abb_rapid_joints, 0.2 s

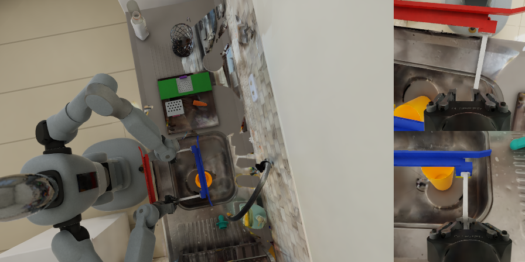R joints 53 45 -112 129 148 0 53, 414 -197 12, 41 -3 -91, 1 -100 3, 10. L joints 120 76 -65 -101 -22 -19 39, 426 33 43, -1 -12 -99, -14 98 -12, 30. Camera 537 16 1456, 3 9 -100, 98 -19 1
T_ROB_R: MoveAbsJ [52.6,44.8,-112.1,128.7,147.7,-0.1,52.7], vmax, fine, tool0;
T_ROB_R: g_MoveTo 9.8;
T_ROB_L: MoveAbsJ [120.5,76.2,-65.2,-101.2,-21.9,-19.4,39.3], vmax, fine, tool0;
T_ROB_L: g_MoveTo 30.2;

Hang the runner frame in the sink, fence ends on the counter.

T_ROB_R: g_MoveTo 0.0;
T_ROB_L: MoveAbsJ [120.9,75.2,-67.2,-102.3,-18.6,-19.7,43.0], vmax, fine, tool0;
T_ROB_L: g_MoveTo 30.1;
